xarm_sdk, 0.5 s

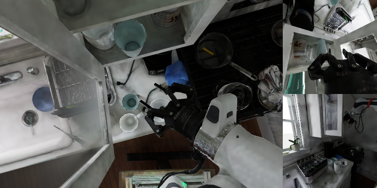R 526 54 644, 59 54 -60, -63 77 8, 53. Camera 499 82 1164, 7 -1 -100, -18 -98 -1
arm.set_servo_cartesian([526.4, 53.8, 644.1, 172.7, 52.6, -146.6])
arm.set_gripper_position(509)

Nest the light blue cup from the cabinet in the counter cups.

arm.set_servo_cartesian([611.3, 39.9, 662.2, 171.6, 51.9, -157.8])
arm.set_gripper_position(351)
